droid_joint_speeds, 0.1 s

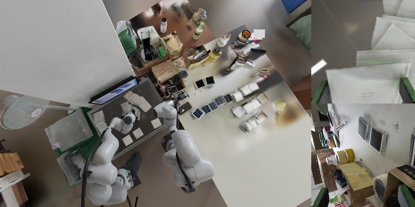R joints -7 -16 -9 -151 -84 120 -139, 394 -600 281, 6 -89 -45, -3 45 -89, 91. L joints -25 34 -15 -116 26 155 -118, 484 -96 14, 14 -5 -99, 86 -49 14, 91. Camera 319 -275 1364, 13 -7 -99, -49 -87 0

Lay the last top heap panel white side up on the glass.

[0.00, 0.00, 0.00, 0.00, 0.00, 0.00, 0.00, 0.00, 0.00, 0.00, 0.00, 0.01, -0.01, -0.01, 0.01, 0.00]
